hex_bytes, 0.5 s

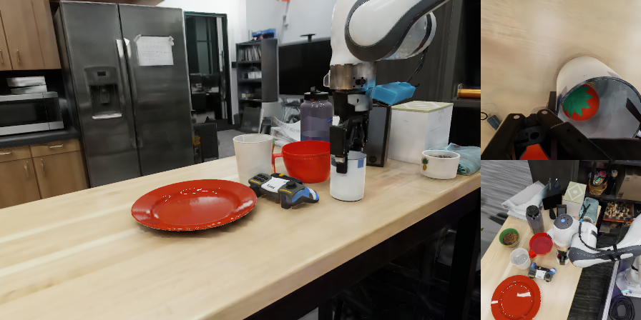R 225 219 662, 2 100 -2, -65 0 -76, 73. Camera 288, -1 28 96, 100 5 0

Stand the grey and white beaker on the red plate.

7E081C6A37FB8087FDA03
